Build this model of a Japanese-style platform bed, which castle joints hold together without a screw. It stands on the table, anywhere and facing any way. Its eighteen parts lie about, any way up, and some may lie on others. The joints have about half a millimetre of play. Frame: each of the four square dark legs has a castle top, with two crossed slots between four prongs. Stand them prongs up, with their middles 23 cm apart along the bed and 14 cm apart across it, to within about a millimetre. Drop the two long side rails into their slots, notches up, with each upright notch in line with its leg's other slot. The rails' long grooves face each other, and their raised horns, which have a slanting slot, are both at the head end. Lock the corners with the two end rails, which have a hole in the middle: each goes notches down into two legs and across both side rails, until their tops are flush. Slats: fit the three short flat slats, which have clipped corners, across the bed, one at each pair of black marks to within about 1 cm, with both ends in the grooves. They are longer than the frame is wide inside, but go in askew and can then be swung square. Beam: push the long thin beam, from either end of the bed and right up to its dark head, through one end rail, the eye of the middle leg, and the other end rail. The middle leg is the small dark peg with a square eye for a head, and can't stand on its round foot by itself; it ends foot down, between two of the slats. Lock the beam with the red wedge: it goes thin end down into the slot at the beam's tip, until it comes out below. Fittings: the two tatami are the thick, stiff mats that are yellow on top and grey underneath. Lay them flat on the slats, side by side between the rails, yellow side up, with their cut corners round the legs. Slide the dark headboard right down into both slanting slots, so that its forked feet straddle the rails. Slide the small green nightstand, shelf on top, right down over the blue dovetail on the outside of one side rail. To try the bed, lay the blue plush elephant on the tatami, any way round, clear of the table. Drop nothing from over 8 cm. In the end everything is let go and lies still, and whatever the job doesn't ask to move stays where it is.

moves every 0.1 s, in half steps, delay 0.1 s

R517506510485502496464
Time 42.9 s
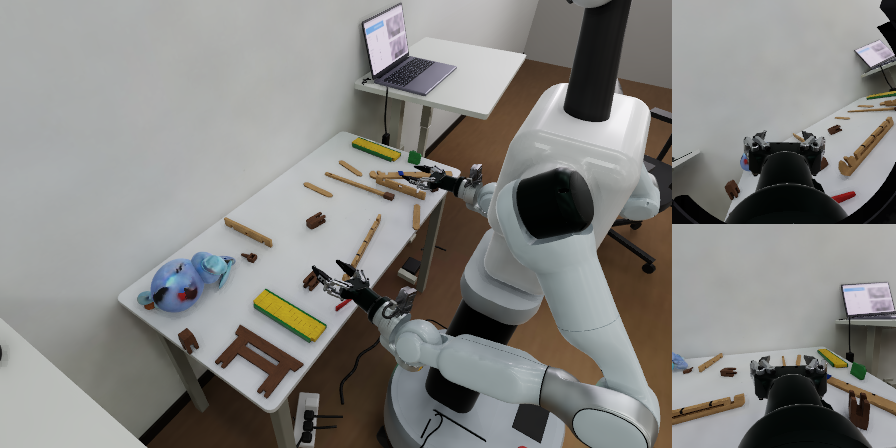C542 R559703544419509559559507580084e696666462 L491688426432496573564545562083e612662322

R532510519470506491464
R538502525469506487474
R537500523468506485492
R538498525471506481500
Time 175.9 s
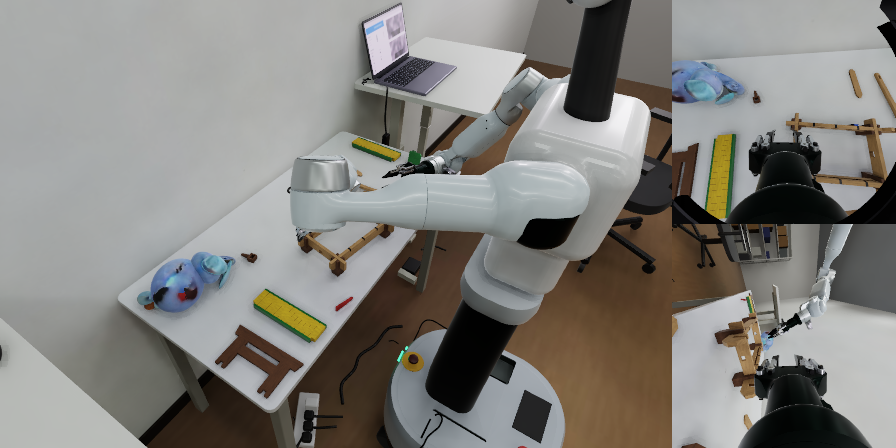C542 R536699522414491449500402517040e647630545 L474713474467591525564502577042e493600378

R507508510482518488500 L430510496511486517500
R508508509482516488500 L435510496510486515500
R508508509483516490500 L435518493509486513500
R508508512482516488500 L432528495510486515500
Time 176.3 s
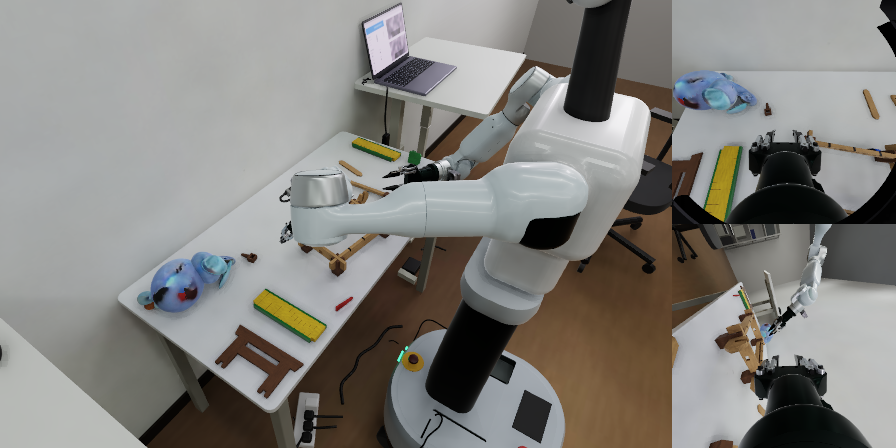C542 R537701524408493461495404529040e652629544 L460714474455584528556502583042e493605376

R508508509483516490500 L438532494507488514500
R508508509483516490500 L440534492507488514500
R508512509482516488500 L434530499510488515500e506550506
R507510507482516488500 L438532494509488513500e508552504
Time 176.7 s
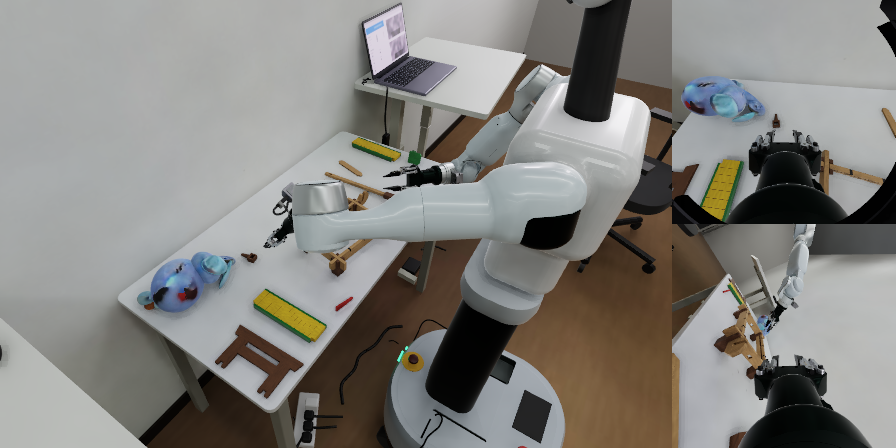C542 R538703527404496473492409541040e656628544 L447719475443577530548502588042e493611378

R508512509481518486500 L451548495507490510500
R509512511478520486500 L460562498506492508500
R509508506486514490500 L478548496502496506500
R510510508483516490500 L490522492
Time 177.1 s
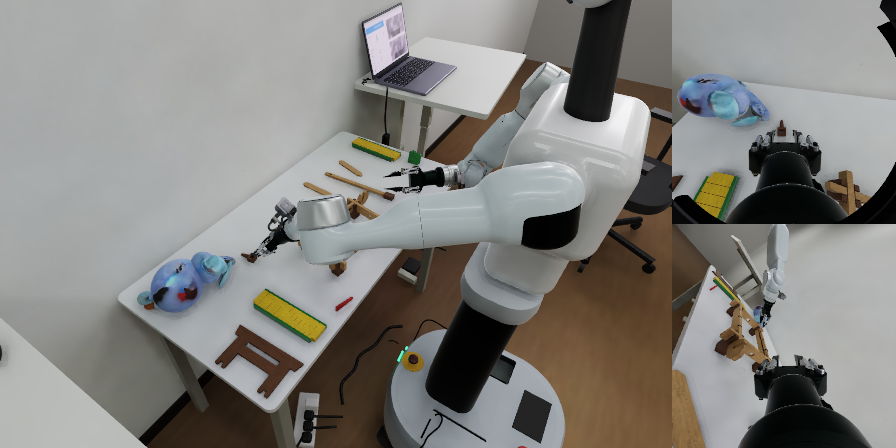C542 R539705530401503485490416554040e659626544 L438728474436571530543500590042e495620380

R507514514477522484500 L497504499
R511516512474524483500
R511510512474524483500
R509512513476524482500
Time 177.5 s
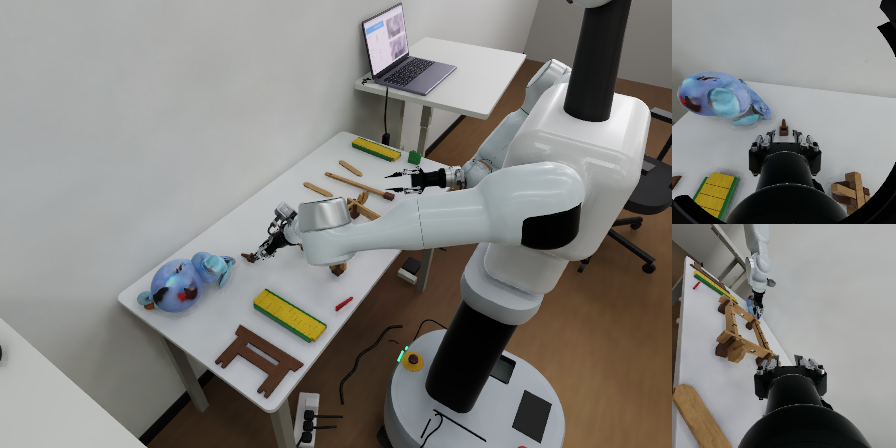C542 R540708533401512500491427567040e663623544 L437730474435570530542501591042e495622381

R509510513474524483500
R507508514476524485500
R507508514476524485500
R504506514476524485500
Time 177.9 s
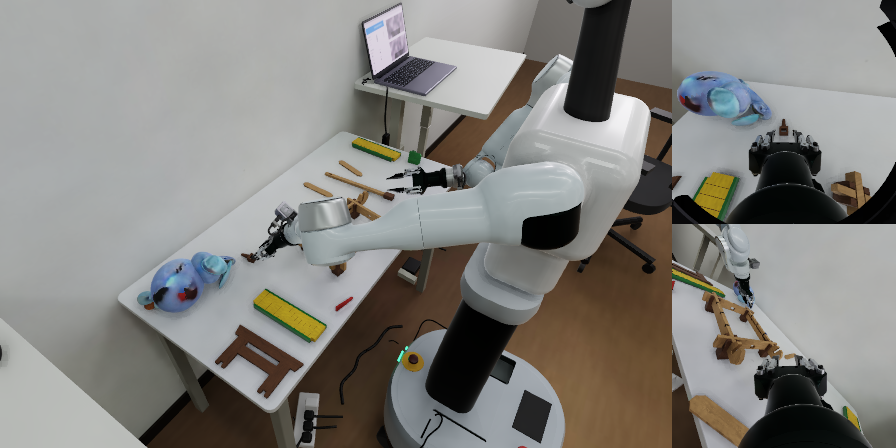C542 R542711536404524513495439579040e666620544 L437730474435570530542501591042e495622381

R504506514476524485500
R503504515476524485500
R503506515476524485500
R503504515476522485500
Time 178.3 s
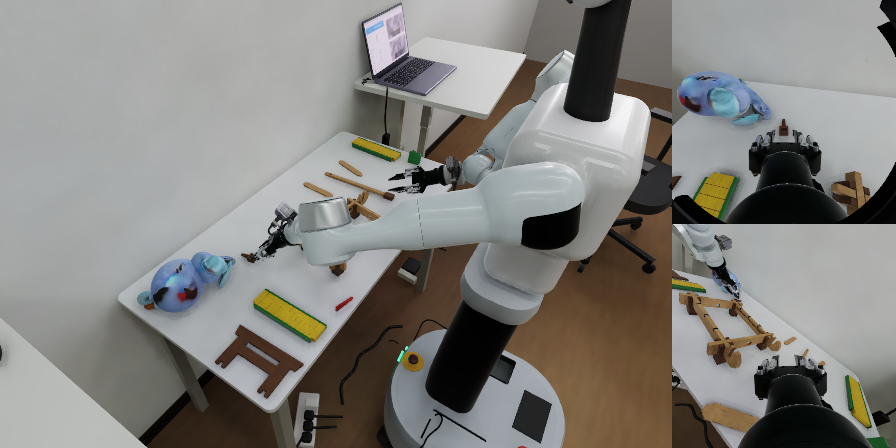C542 R544715540411539524503454589040e668618543 L437730474435570530542501591042e495622381

R503506515476522485500e512498497
R501502516477524487500e508500497
R504508514476526485500
R505512511476524482500
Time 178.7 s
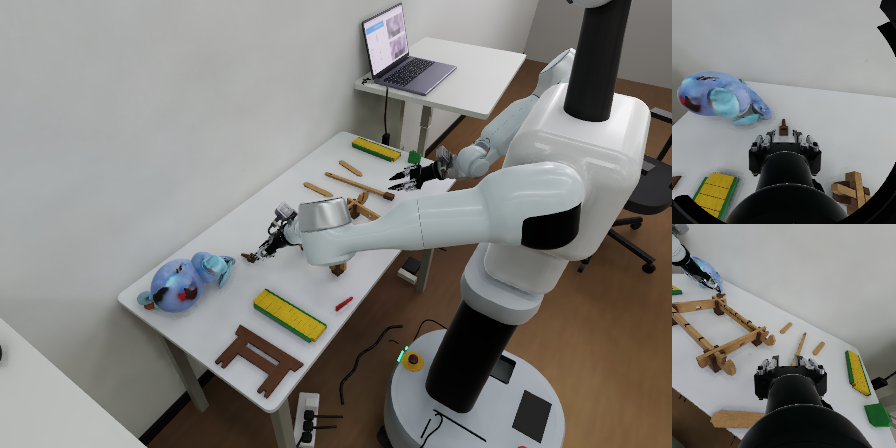C542 R546718544423556531517471594040e669617543 L437730474435570530542501591042e495622381

R497502514477524487500
R496502512477524487500
R497506514476522485500
R495504513477522487500
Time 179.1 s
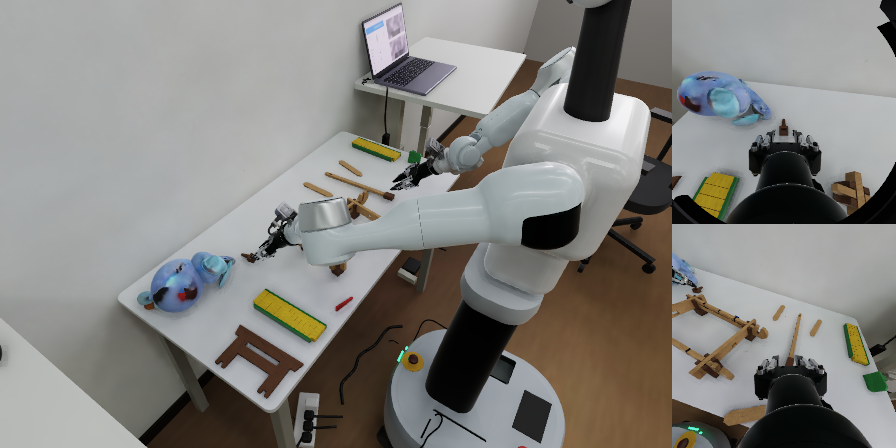C542 R549721547436569533530483594040e668616544 L437730474435570530542501591042e495622381

R496504519478524486500
R497508517477524484500
R494508516477524487500
R492510513486516493500
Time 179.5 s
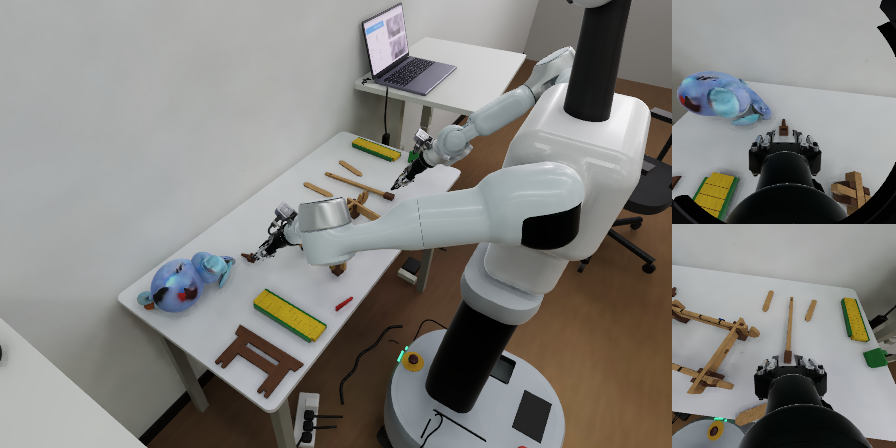C542 R550724550452583528546496589040e664617545 L437730474435570530542501591042e495622381

R493514507495508496500
R498518501498504497500
R499518498496502498500
R499518498495502496500
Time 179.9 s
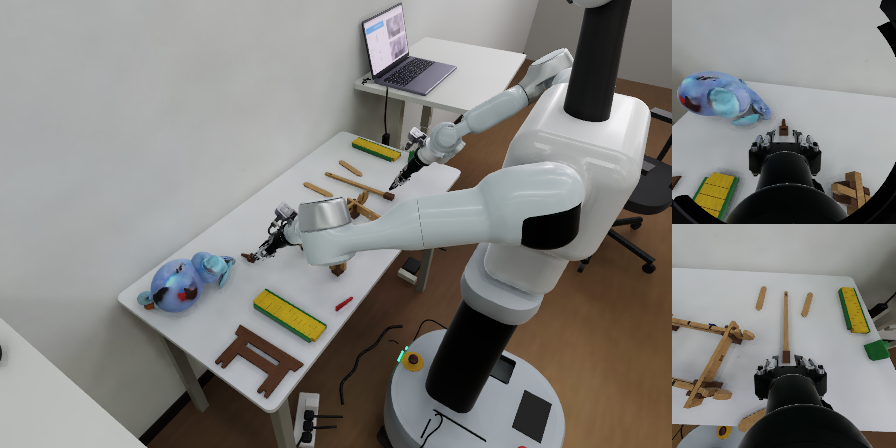C542 R549726551456586527552499586040e661619546 L437730474435570530542501591042e495622381

R500518500495502496500
R497516499496502498500e496516498
R499510498e501514497
R501508494
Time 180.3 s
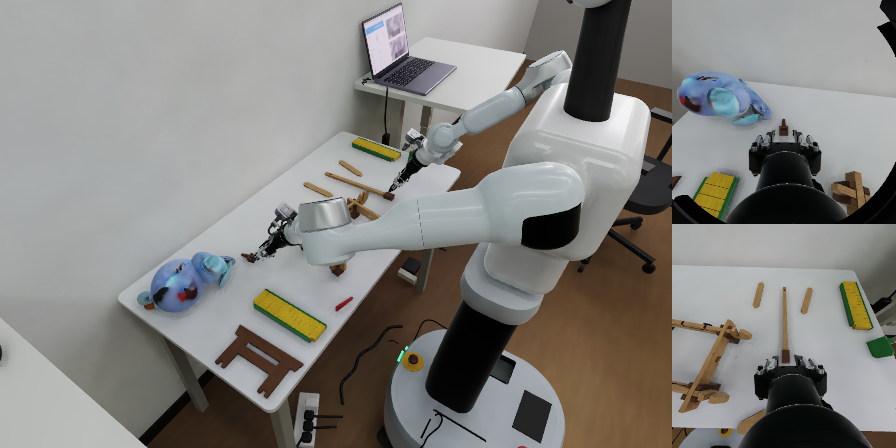C542 R549729552458587526553500585040e660620545 L437730474435570530542501591042e495622381

R502504496
hold
hold
R493514500 L494512502
R492524503 L488522503
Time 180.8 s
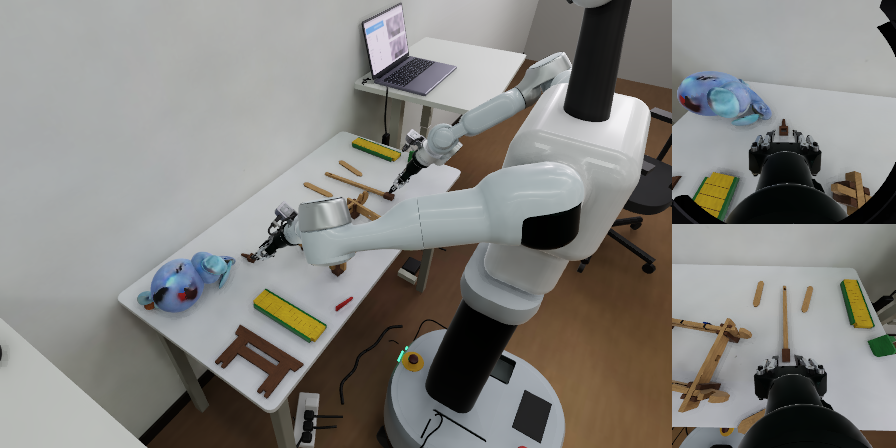C542 R550730552458587525553501585040e660621545 L437730474435570530542501591042e495622381

R493526500 L487522502
R497524499 L488518501
R497520499 L491514501
R497518499 L494514502
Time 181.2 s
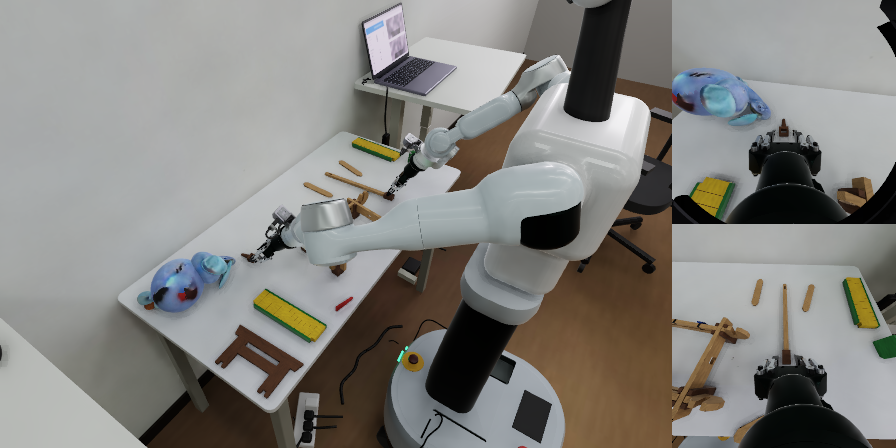C542 R548734553458587526553500585040e657623545 L435734475435570530543501590042e496625384

R497516499 L494512502
R497516499 L494514502
R497518499 L492514503
R499514498 L496510501
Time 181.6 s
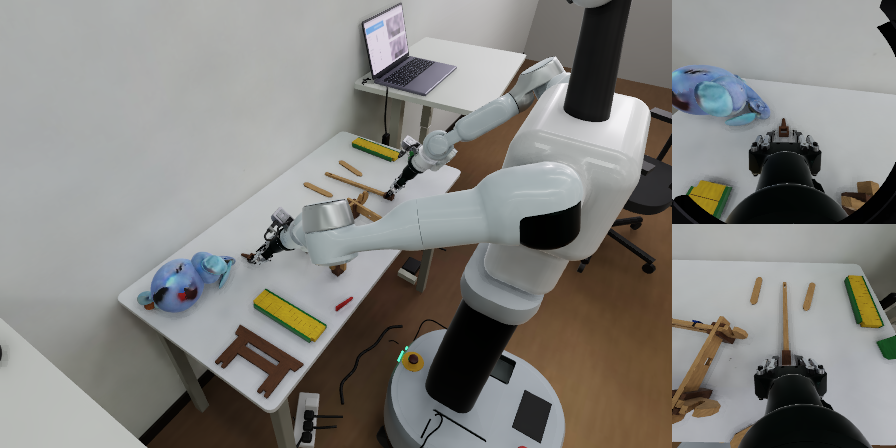C542 R547736553458587526553500585040e656624545 L434736476435570530543501590042e497626385

R501508497 L497504499
R501504497
R501504497500500500460 L500500500501498497460
R501504497500500500460 L503500501501498497460
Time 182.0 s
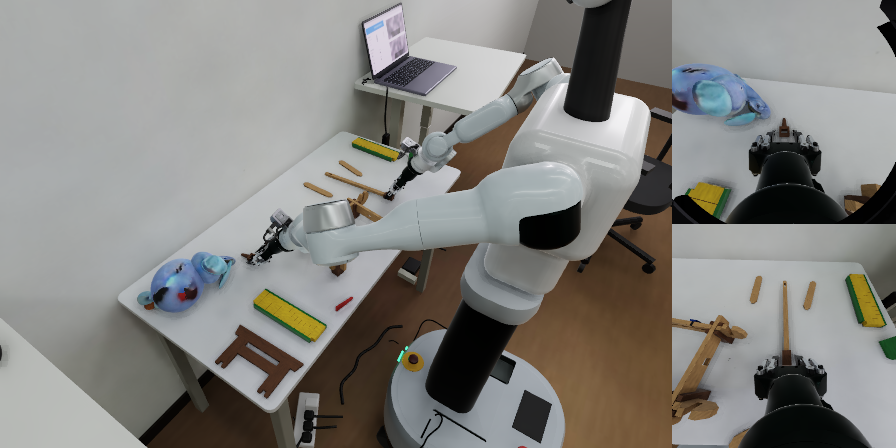C542 R547737553458587526553501585034e655625545 L433737476435570530542501591036e497627386

R502502499500500500472 L500500500500500500469
R502502499500500500479 L500500500500500500476
R502502499500500500479 L500500500500500500476
R502502499500500500479 L500500500500500500476
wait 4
R507470503499496498490 L503468501499502503490
R512438504500494500490 L507434503499502506490
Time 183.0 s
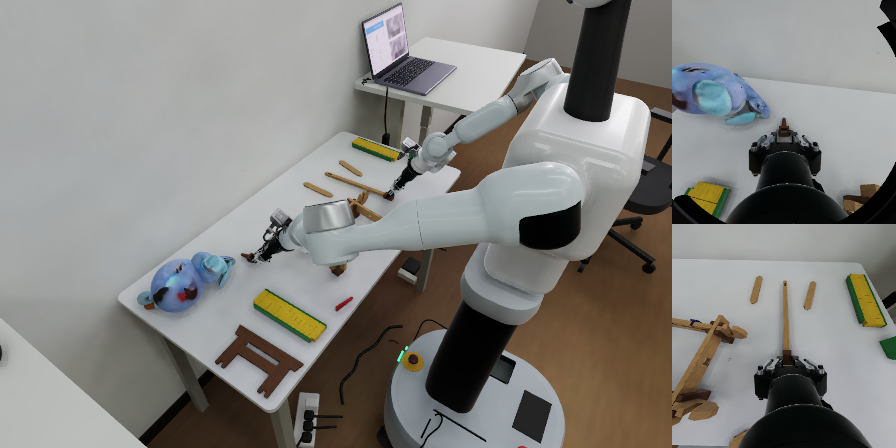C542 R547737553459587525553500585022e656624545 L434737476435570529542501591024e497626386

R517432518501480502490 L512428507497512517490
R524446525502468503490 L518444509495520528490
R537458538502466503490 L528464503491524530490e497490485
R542464534501464502490 L528464503491524530490e498494487
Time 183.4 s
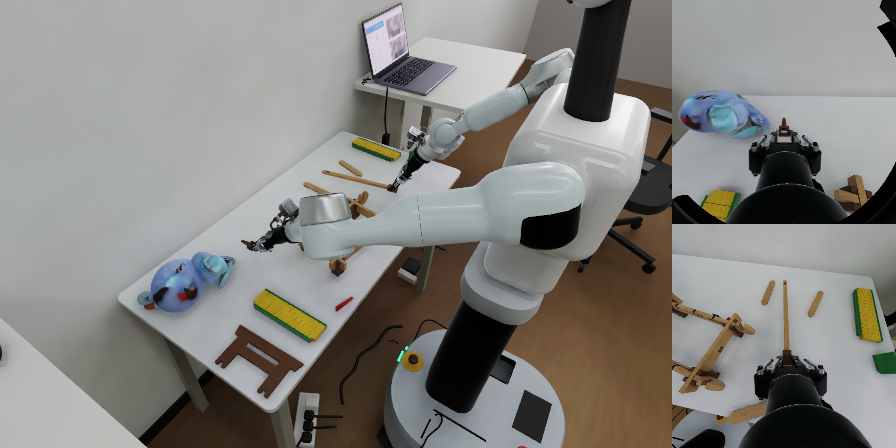C542 R551728553454587516536502593022e664617545 L435724477428561534550511586024e495620383

R542464541503464501490 L526462502491520530490
R542464541503466501490 L528462503492522532490
R541464540503466501490 L529460507492522532490
R540464538503464501490 L529464504490522531490
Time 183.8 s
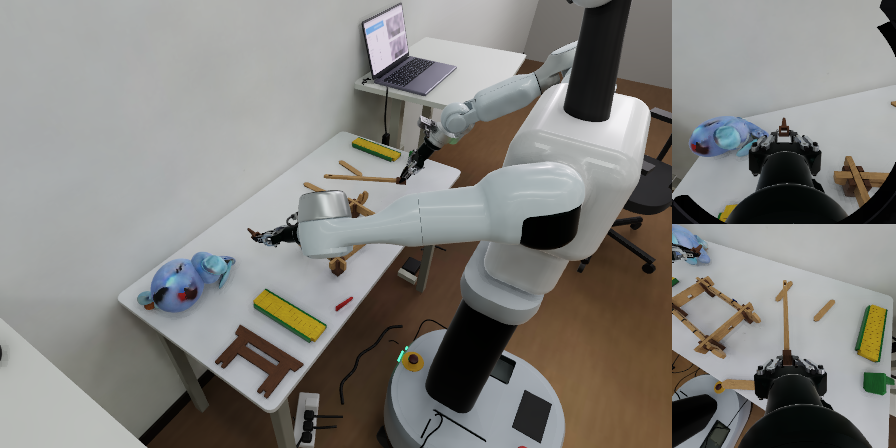C542 R558722557451587502507502600022e673610543 L440716478422546543558528577024e495618382

R538464539503464501490 L527462508491522533490
R537464540504464502490 L527464508492522532490e500496500
R535466537502464503490 L528472505492522532490e500502500
R536466536501466502490 L524478500490520531490
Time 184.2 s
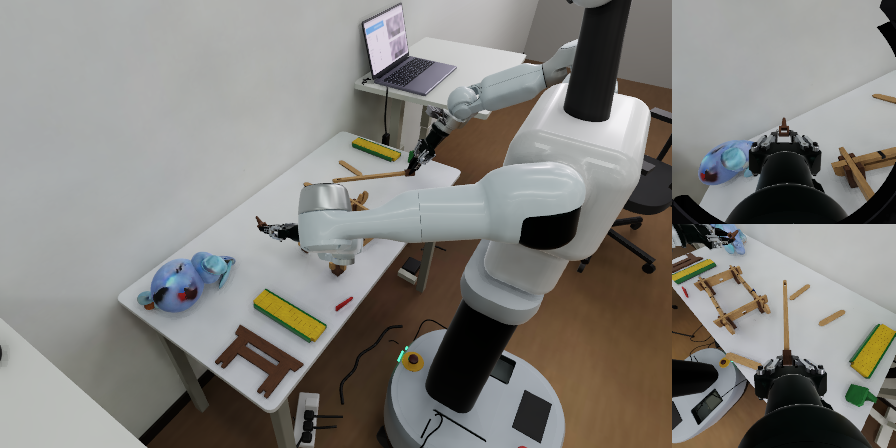C542 R566716561452587488478502598022e676607541 L445707480420529553560546565024e494617384

R536472536503466501490 L526484499490520531490
R535478534501464502490 L527480508491520533490
R530488530501464502490 L525482505491520533490
R526498528501462502490 L523484506492520534490e503516498
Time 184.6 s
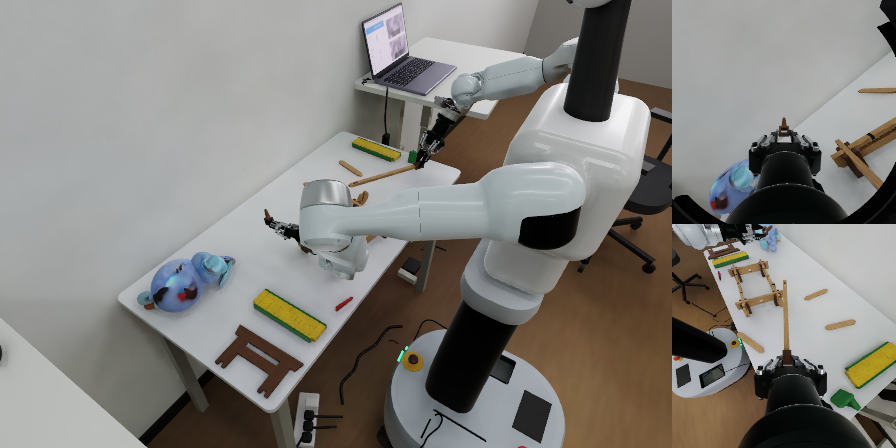C542 R575712566457587475453502588022e676607542 L450702481424514563556564553024e495617385

R526526524501464502490 L520490501492518532490e503522491
R527552525501468502490 L515494497493516529490
R523550516501478497490 L509494496495510521490
R514556510501486497490 L509496499495510521490
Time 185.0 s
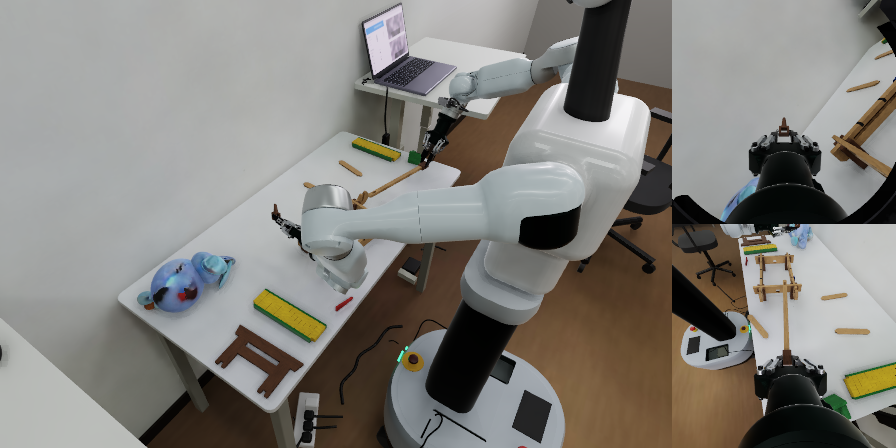C542 R581717570463586466433500574022e669610544 L454700482431502572547577543024e495620385

R503564505500488500490 L518494505494514523490e502520482
R508568502499492498490e466542503 L513498501493512522490e503524472
R502540499e483530500 L509498496494512523490
R497514495 L517492503494518531490
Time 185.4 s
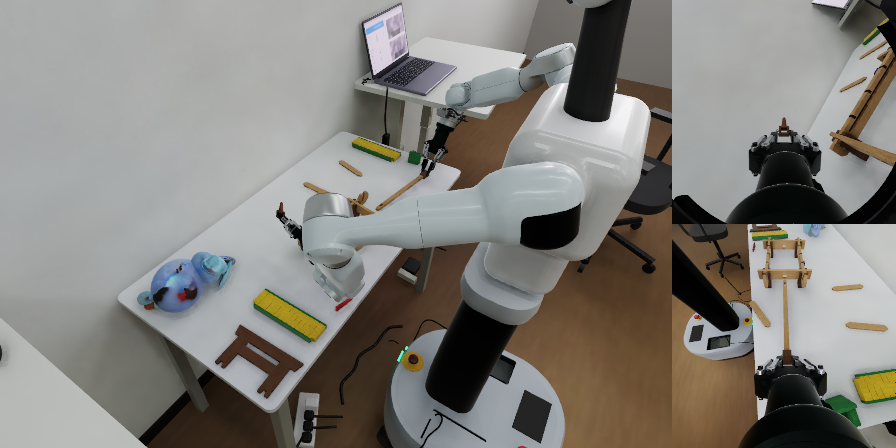C542 R583728572466587463427501569022e662615546 L457698483438494579538585536024e496623383

L518494502492520534490
R494496502 L521494503492520534490e504522478
R494496502 L521494503493518536490e505526468
R494496502 L512496497493514533490
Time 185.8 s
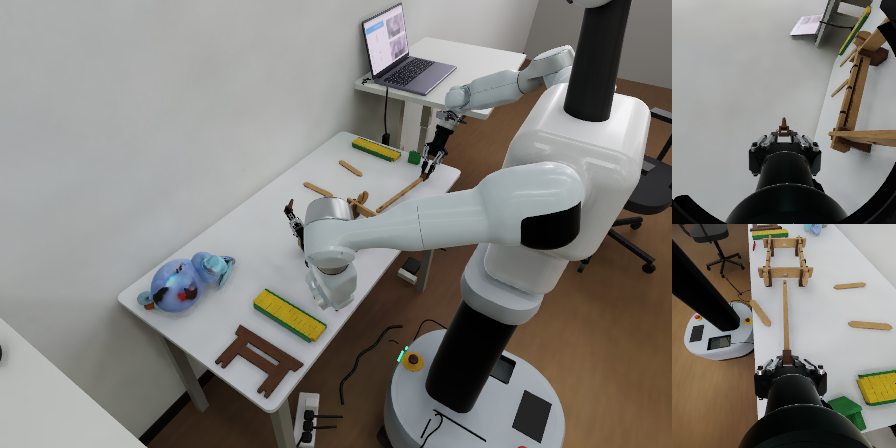C542 R583730572466587463427501569022e662616546 L463696485454485588521594527024e496625383

R497498502 L516492502493518533490
R498498501 L519492504493520536490e502510484
L519490507493520536490e502512477
L512492499493516533490
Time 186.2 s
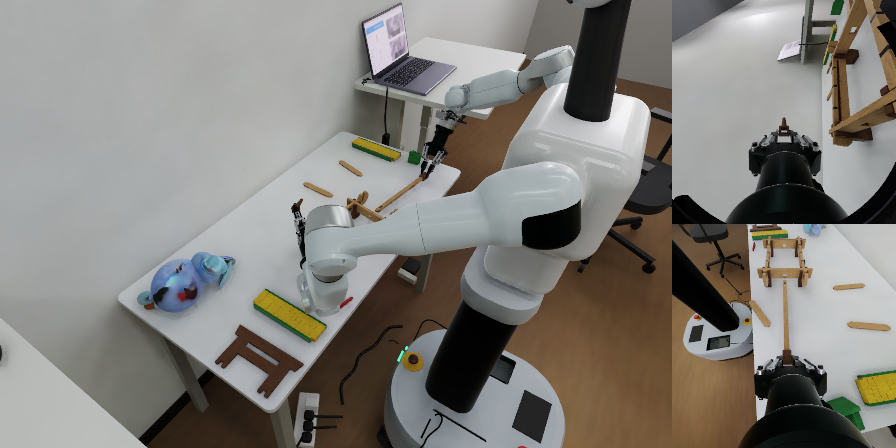C542 R583729572466586463427501569022e662616546 L468695486471480594501598521024e497627381

L514492503495516535490
L518492505493518536490
L522492507493520536490e500500486
L519490504495520535490e500500478
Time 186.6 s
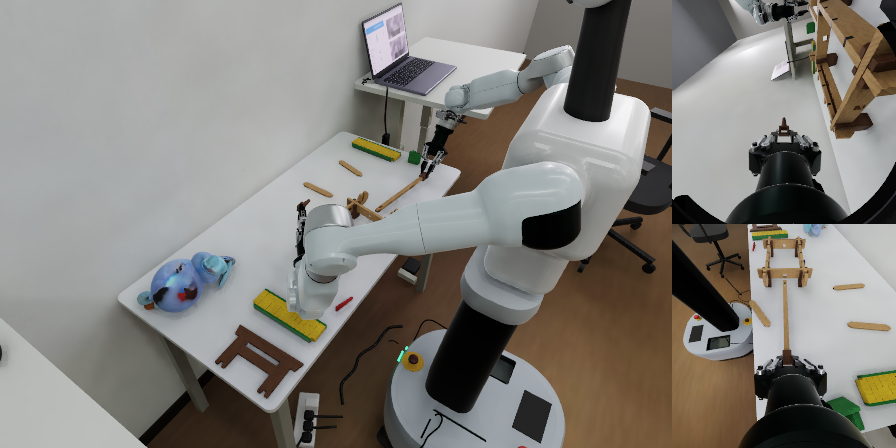C542 R583729572466586463427501569022e662616546 L473693488490480597479596517024e497627381

L509492499496516534490
L514498503495518535490
L519500507493520536490
L522502507493520536490e498494497
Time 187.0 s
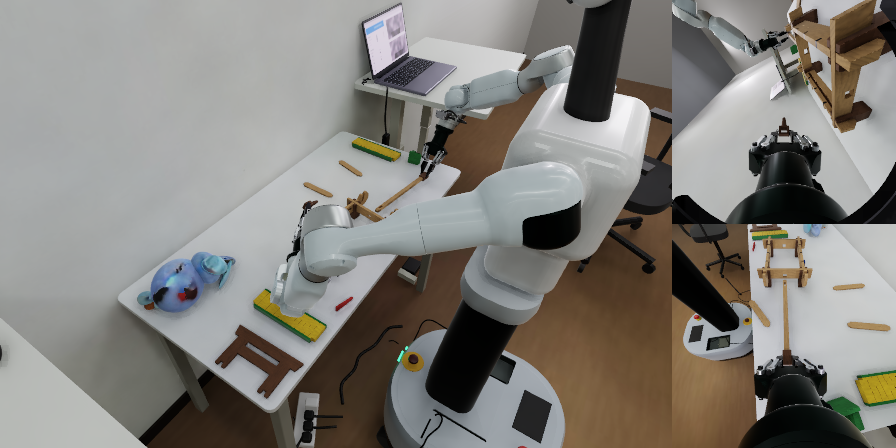C542 R583729572466586463427501569022e662616546 L477693488508484598459589518024e496626380

L521504505493520533490e498496494
L511504505495518532490
L515510504495520535490
L520510508495520535490
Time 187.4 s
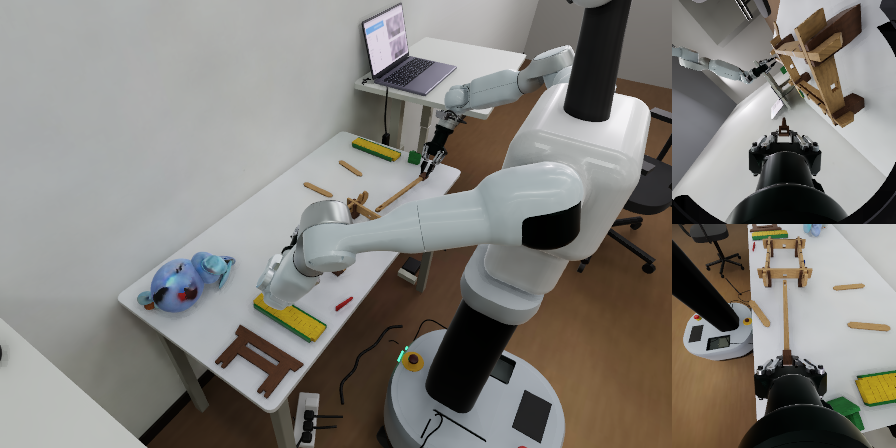C542 R583729572466586463427501569022e662616546 L483694490526492596442578522024e496624381

L521516505493520536490e498488508
L521518505493520536490e497488507
L513510505496518534490
L517514508493520533490
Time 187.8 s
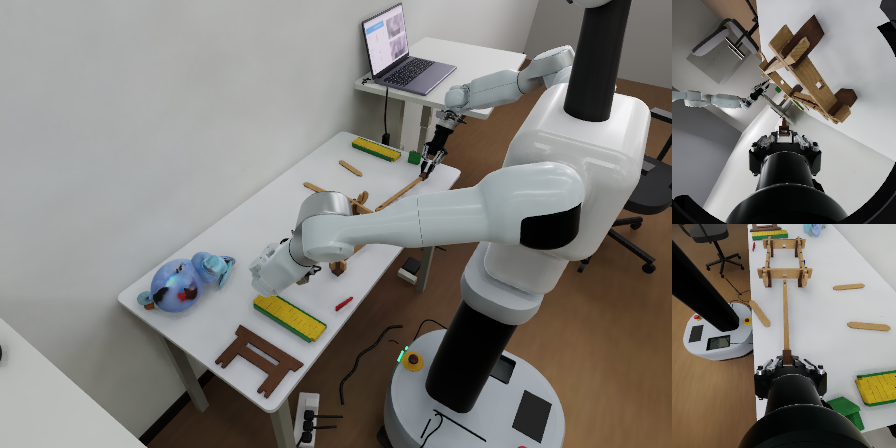C542 R583729572466586463427501569022e662616546 L488698491540505591428563528024e496622385

L520516508493520533490
L521516505493520533490
L521518505492522534490
L523518506492522534490e498468516
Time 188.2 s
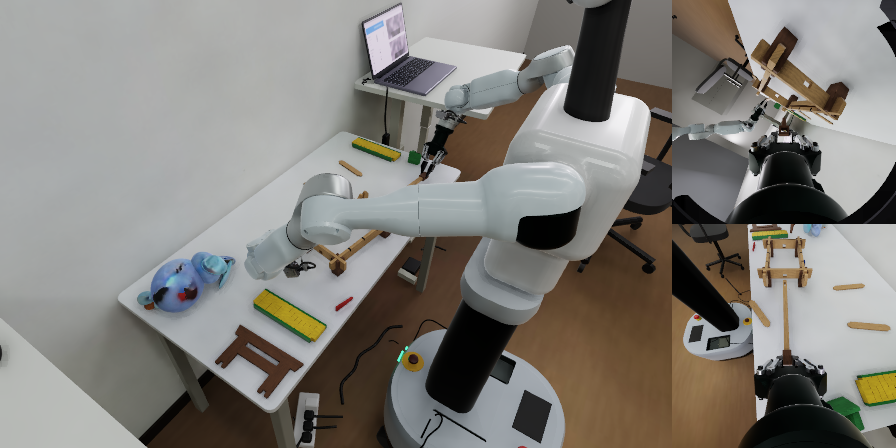C542 R583729572466586463427501569022e662616546 L493701492550520584419546537024e495616390

L523516506493522533490e499468513
L522510507494520531490
L524514508492522532490
L526514507492522532490
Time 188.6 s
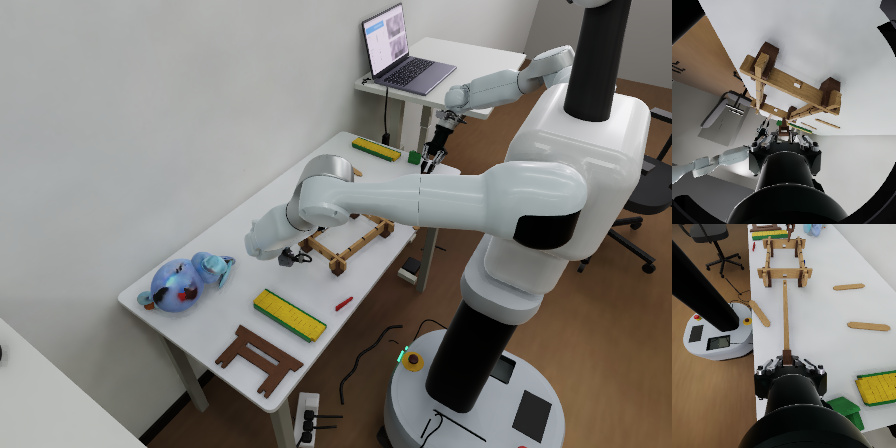C542 R583729572466586463427501569022e662616546 L497705493555536576417531546024e495610394

L527518504491522533490e503458519
L527516504491522533490e503458515
L526510509494522531490
L527512508492522532490
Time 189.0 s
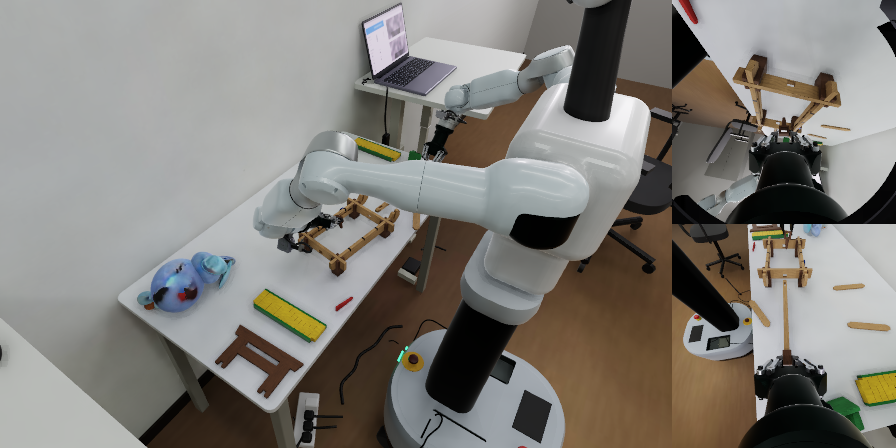C542 R583729572466586463427501569022e662616546 L502710494555556563420512559024e496600400

L524520503492522532490
L523524502492522532490e507474514
L515532497493514519490e496510491
L512526507
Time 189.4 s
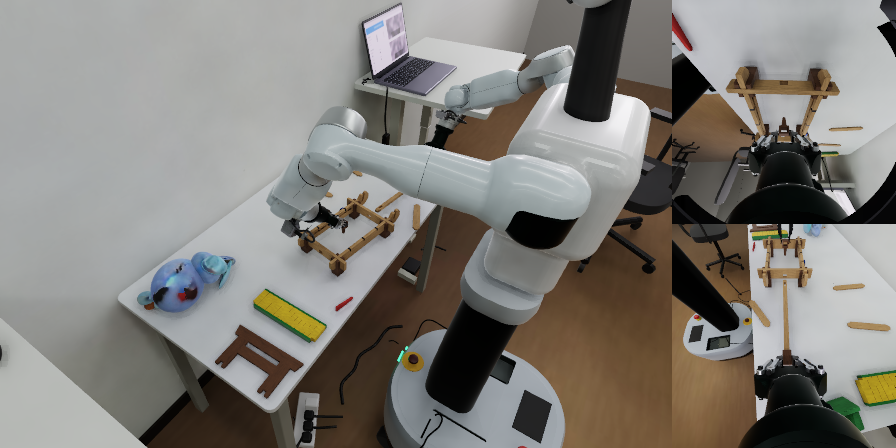C542 R583729572466586463427501569022e662616546 L506715495549571551429499570024e499594406

L503530501
L497526499
L498520501e492534481
L500518500e490534475
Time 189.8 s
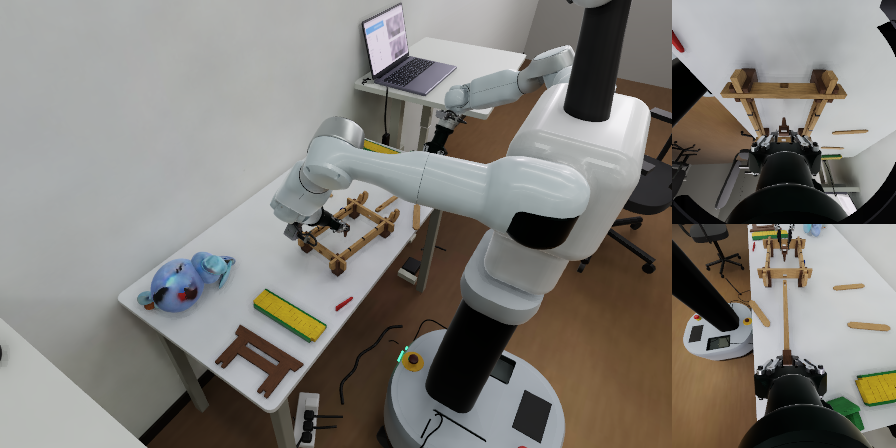C542 R583729572466586463427501569022e662616546 L507720495549571551429499570024e498598406

L499512503
L499512503
L497516499
L500512500e497522488
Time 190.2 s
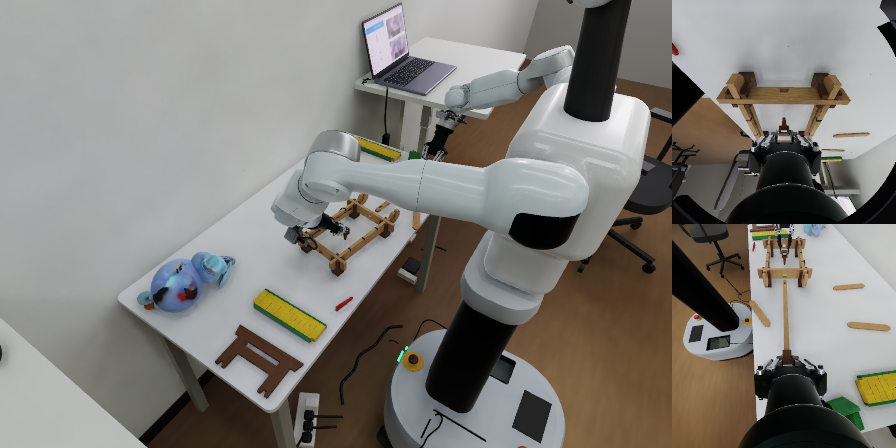C542 R583729572466586463427501569022e662616546 L507723495549571551429499570024e497603403

L500506500e496516486
hold
hold
hold
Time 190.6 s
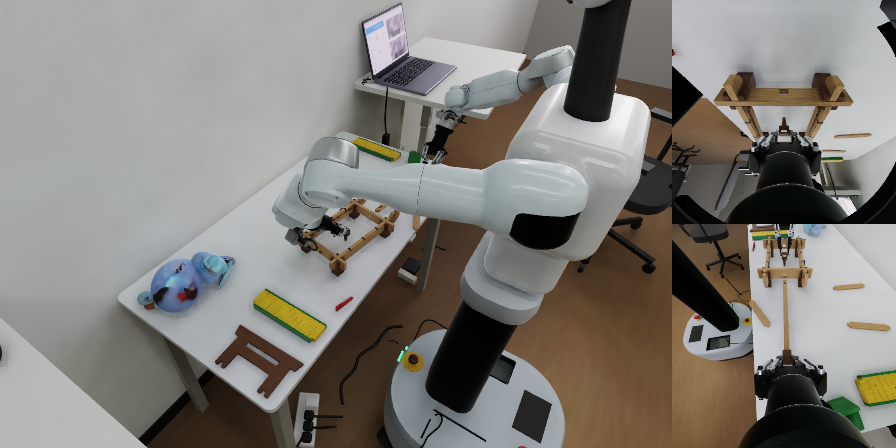C542 R583729572466586463427501569022e662616546 L508724495549571551429499571024e497606402

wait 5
R498468501501506502490
R495436503499512503490
R489414512501520504490
R488412515501524504490
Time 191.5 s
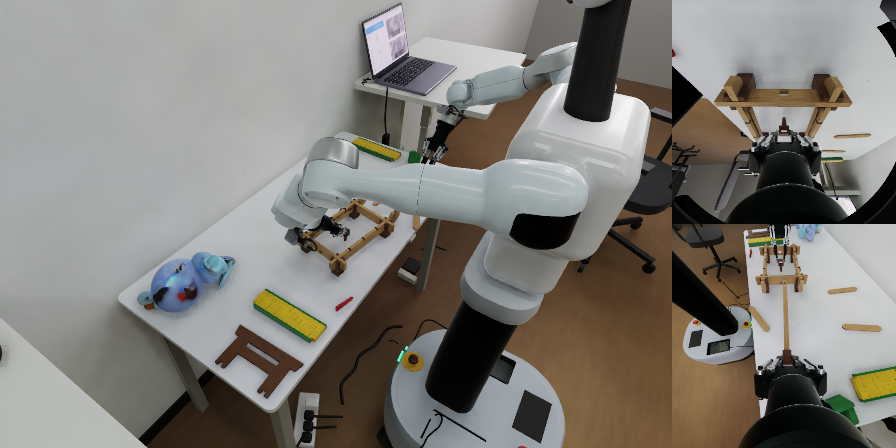C542 R582722572464586465432501573022e666613545 L507724495549571551429499570024e497606402

R489444512501528504490
R490476514502532503490
R494522509502534499490
R491548508501534497490
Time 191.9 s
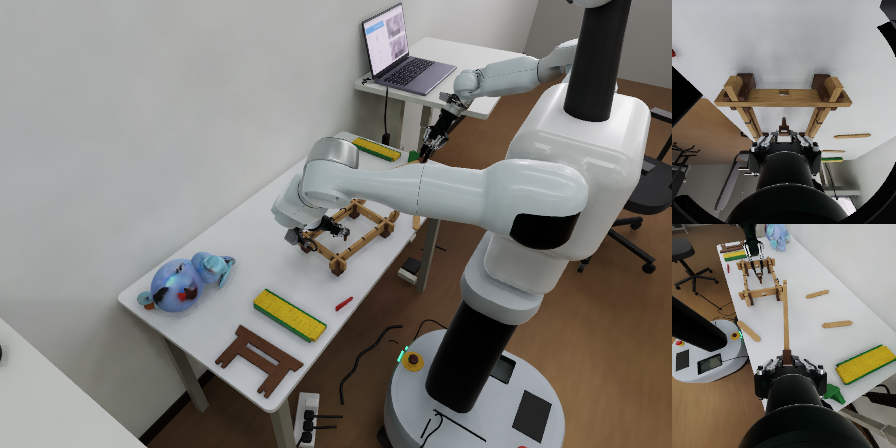C542 R578713575455585474449499586022e674609542 L507724495549571551429499570024e497606402

R496570501498528494490
R498574497498522494490
R496568493497516495490
R498550497498510497490
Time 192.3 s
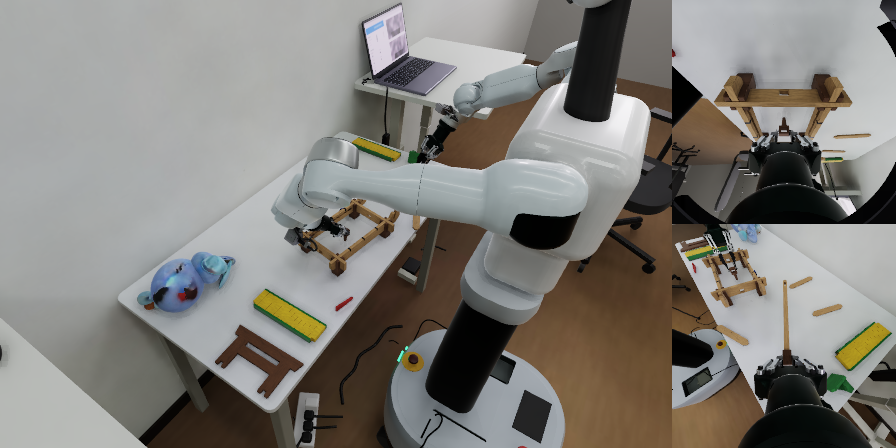C542 R576724576452586484467500594022e673610543 L507724495549571551429499570024e497606402

R499540498501506497490
R501536497
R502534496e490522499
R502530499e493522500
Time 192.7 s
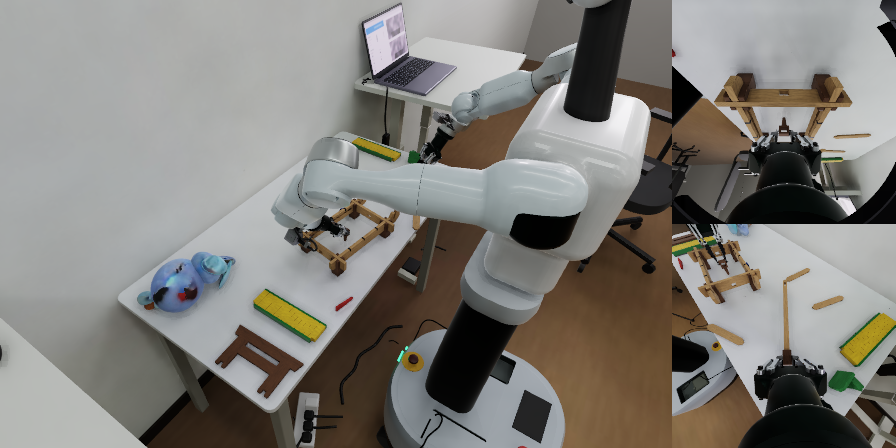C542 R576731576453587486471500596022e671613543 L507724495549571551429499570024e497606402

R503526498
R504524495
R500520500
R498518501499502498490
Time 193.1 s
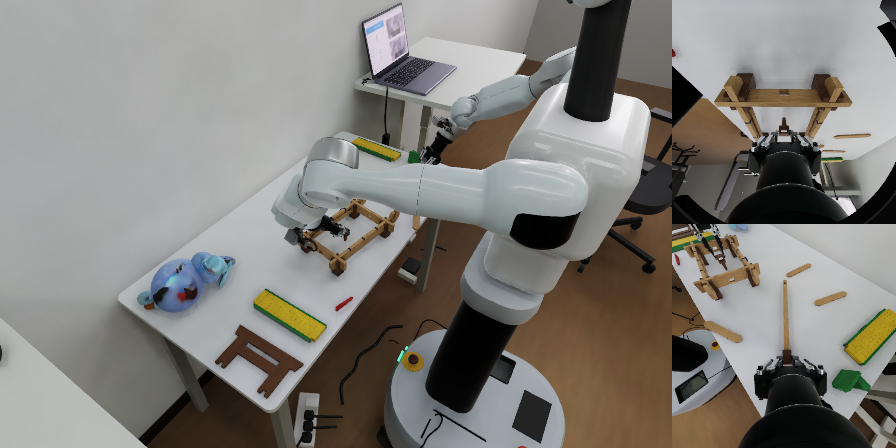C542 R576735576453587485471500596022e670616543 L507724495549571551429499570024e497606402

R500518500
R501514497
R502510499
R502506499
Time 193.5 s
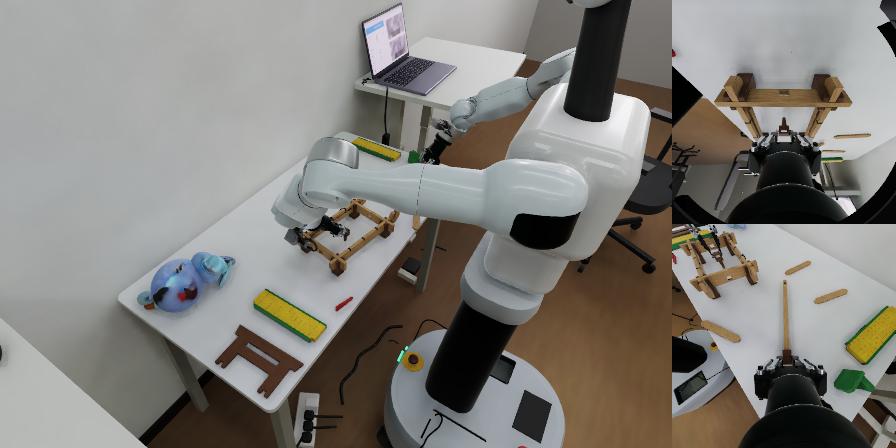C542 R576737576453587485472501596022e669617543 L507724495549571551429499570024e497606402

R502504499
R502504499
R502504499
hold
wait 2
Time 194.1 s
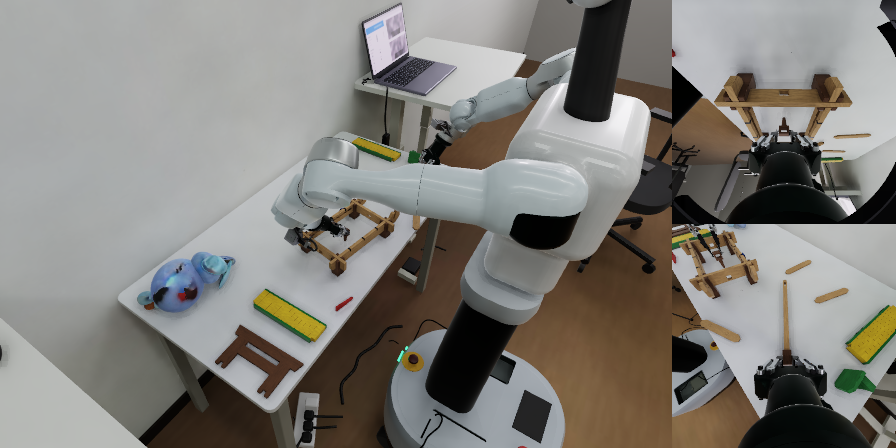C542 R576737576453587485472501596022e668617543 L507724495549571551429499570024e497606402

R500500500500500500515
R500500500500500500515
R500500500500500500513
hold
hold
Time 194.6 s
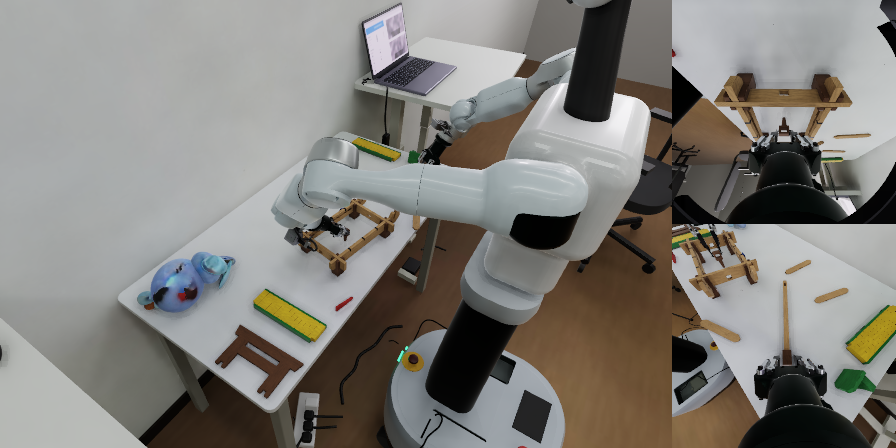C542 R576737576453587485472501596035e669617543 L507724495549571551429499570024e497606402

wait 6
R508474502
R518446505
R517450510501500502505
R512468514503502501505
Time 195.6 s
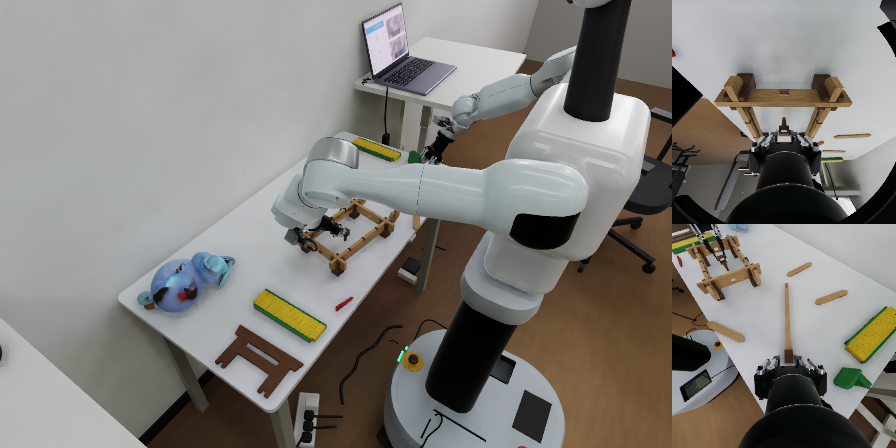C542 R578732576454587485471501596036e671615543 L507724495549571551429499570024e497606402

R508488504
R501492502
R501494502
R500496500
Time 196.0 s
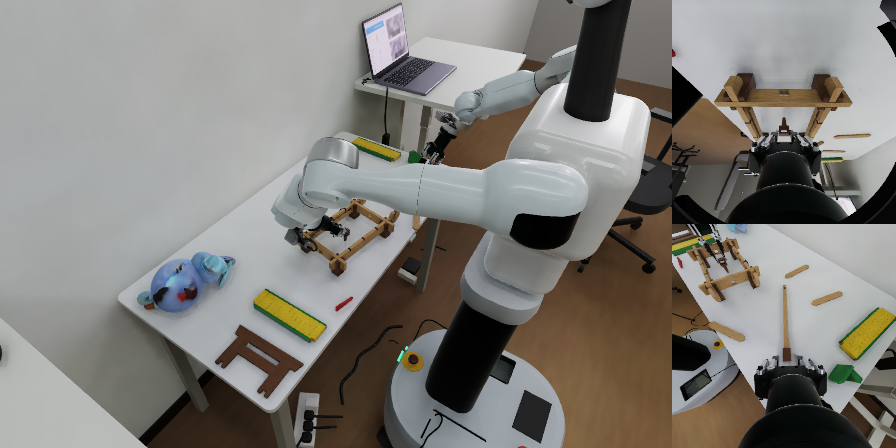C542 R579730577454587486472501596040e673613542 L507724495549571551429499570024e497606402

hold
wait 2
R494512499
R490522499
R489526495
